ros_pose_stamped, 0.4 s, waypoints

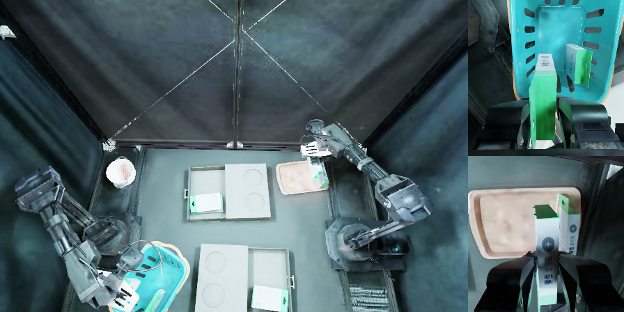R 302 -330 140, -2 -8 -100, 13 -99 8, 17. L -184 324 240, 0 1 -100, -48 -88 -1, 16. Camera -176 11 1138, 45 -1 -90, 2 -100 1
right_pose: {position: {x: 0.3025, y: -0.3302, z: 0.1398}, orientation: {x: 0.997, y: 0.064, z: -0.014, w: 0.040}}
right_gripper: {position: 0.0168}
left_pose: {position: {x: -0.1844, y: 0.3240, z: 0.2405}, orientation: {x: -0.969, y: 0.247, z: 0.001, w: 0.006}}
left_gripper: {position: 0.0164}

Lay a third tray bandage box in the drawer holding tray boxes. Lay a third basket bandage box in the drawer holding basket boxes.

right_pose: {position: {x: 0.2222, y: -0.2834, z: 0.1452}, orientation: {x: 0.978, y: 0.193, z: -0.081, w: 0.016}}
right_gripper: {position: 0.0110}
left_pose: {position: {x: -0.0895, y: 0.2797, z: 0.2559}, orientation: {x: -0.888, y: 0.458, z: -0.026, w: -0.040}}
left_gripper: {position: 0.0104}
